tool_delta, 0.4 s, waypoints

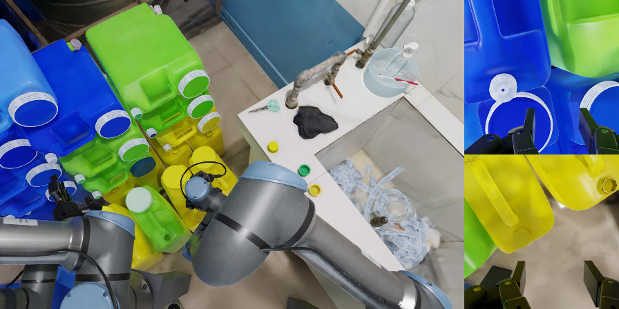R -125 1185 214, 0 100 0, 100 0 7, 55. L -603 945 257, -52 21 83, -4 96 -27, 42. Camera 877, -2 94 35, 100 2 0

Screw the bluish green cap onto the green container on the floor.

R504559383499499490499 L537501466463516422510
